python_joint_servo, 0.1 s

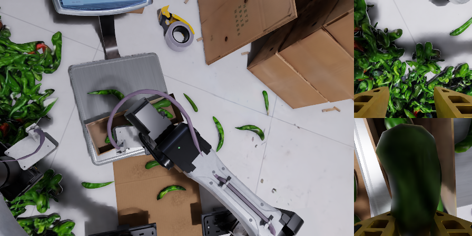R joints 40 118 105 -64 3 -57, 348 101 225, 21 11 -97, 97 11 22, 24. L joints 37 108 102 -85 0 85, 278 397 267, -1 1 -100, -75 -67 0, 44. Camera 314 177 851, 9 -26 -96, -9 -96 25
right.servo_j([0.703, 2.051, 1.824, -1.114, 0.056, -0.988])
right.gripper.move(0.024)
left.servo_j([0.645, 1.883, 1.779, -1.477, -0.001, 1.491])
left.gripper.move(0.044)

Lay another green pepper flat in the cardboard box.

right.servo_j([0.742, 2.141, 1.918, -1.096, 0.105, -1.033])
right.gripper.move(0.019)
